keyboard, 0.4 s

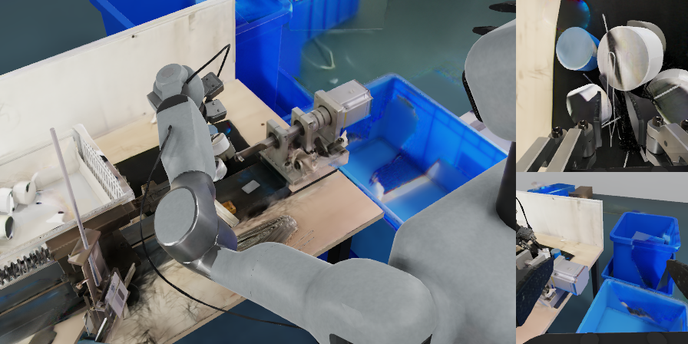R 449 685 1088, -81 27 52, 54 1 84, 100. L -136 1016 1063, 3 91 41, 62 31 -72, 22. Camera 1077, 0 72 69, 100 0 0

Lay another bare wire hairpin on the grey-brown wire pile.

L> f9 w3 x4
